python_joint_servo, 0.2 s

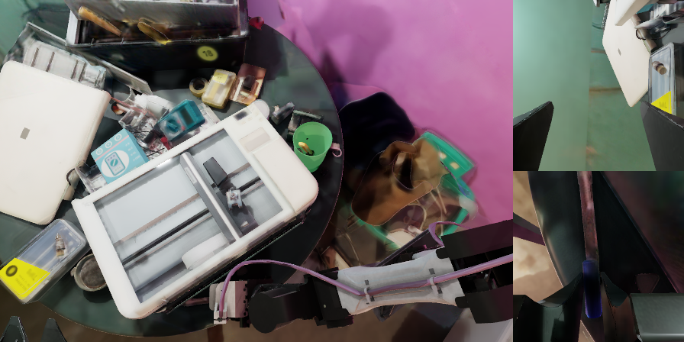R joints 70 94 35 18 9 6, 149 48 18, 41 65 -64, 86 -51 2, 16. L joints 39 51 20 6 73 112, 284 330 191, 80 -59 -12, -12 4 -99, 86. Camera 150 7 764, 28 -18 -94, -53 -85 1
right.servo_j([1.229, 1.632, 0.617, 0.309, 0.166, 0.109])
right.gripper.move(0.016)
left.servo_j([0.674, 0.892, 0.348, 0.111, 1.280, 1.946])
left.gripper.move(0.086)

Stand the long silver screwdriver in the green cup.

right.servo_j([1.232, 1.630, 0.613, 0.301, 0.153, 0.118])
right.gripper.move(0.000)
left.gripper.move(0.087)
